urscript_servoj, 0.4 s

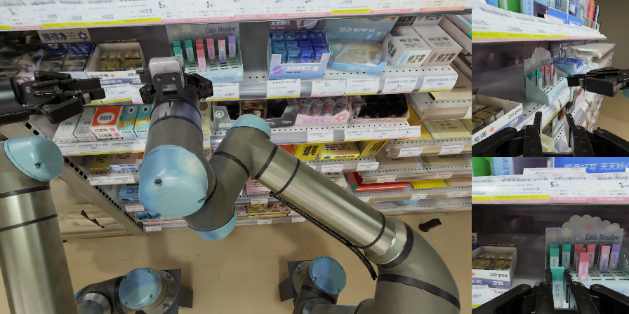R joints 150 -97 77 -141 -142 -164, 327 92 1321, 97 10 -21, 10 -99 0, 16. L joints 102 -118 85 -107 -157 -141, 296 254 1318, 48 -84 -26, -87 -50 1, 30. Camera -92 -3 1625, 56 -3 -83, -6 -100 -1
servoj([2.6104, -1.6876, 1.3368, -2.4600, -2.4726, -2.8599]) # right
rq_move(209) # right
servoj([1.7827, -2.0604, 1.4921, -1.8739, -2.7321, -2.4675]) # left
rq_move(166) # left

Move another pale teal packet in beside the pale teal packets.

servoj([2.4687, -1.6286, 1.2168, -2.4212, -2.3198, -2.7952]) # right
rq_move(254) # right
rq_move(168) # left
